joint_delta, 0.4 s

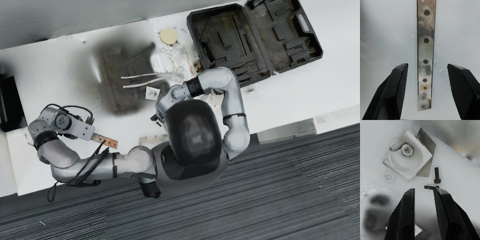R joints -105 -23 94 -11 -9 -21 70, 153 18 69, -9 -6 -99, -45 89 -1, 18. L joints -96 103 -116 23 -9 -57 -59, 163 325 82, -13 -18 -98, -84 54 1, 42. Camera 0 133 1023, 14 -17 -97, -20 -97 14

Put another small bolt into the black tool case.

R486553494538497463500501 L500500500500500500500501
